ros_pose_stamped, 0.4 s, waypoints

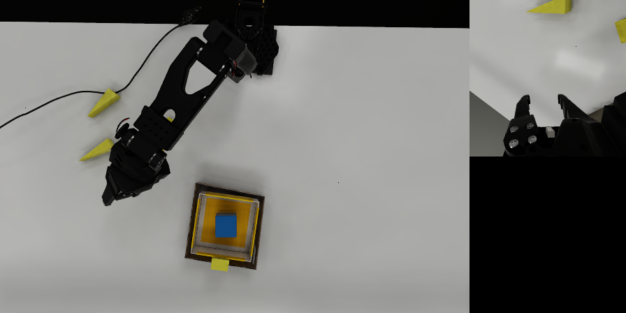R 251 -160 97, 46 -28 -84, -37 80 -47, 35. Camera 184 -2 738, -2 0 -100, -11 99 1
pose: {position: {x: 0.2508, y: -0.1604, z: 0.0971}, orientation: {x: -0.242, y: 0.928, z: -0.204, w: 0.196}}
gripper: {position: 0.0351}

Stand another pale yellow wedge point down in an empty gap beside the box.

pose: {position: {x: 0.2264, y: -0.1794, z: 0.0933}, orientation: {x: -0.048, y: 0.966, z: -0.160, w: 0.196}}
gripper: {position: 0.0355}
